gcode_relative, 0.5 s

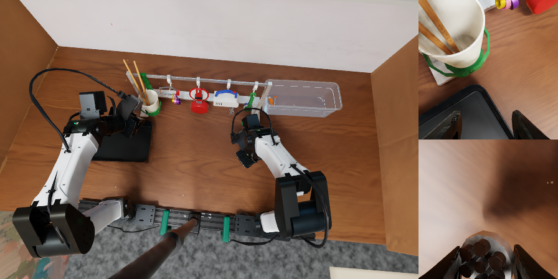R 249 -188 48, 0 -2 -100, 62 -79 2, 35. L 323 237 176, 56 -31 -77, -48 -88 1, 36. Camera 17 -44 871, 34 2 -94, 10 -100 1

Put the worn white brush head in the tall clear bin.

T1 G91 G1 X80.5 Y-77.2 Z52.3 A6.2 B-7.3 C-3.1 S0.0
T2 G91 G1 X0.0 Y0.0 Z0.0 A0.0 B0.0 C0.0 S36.1
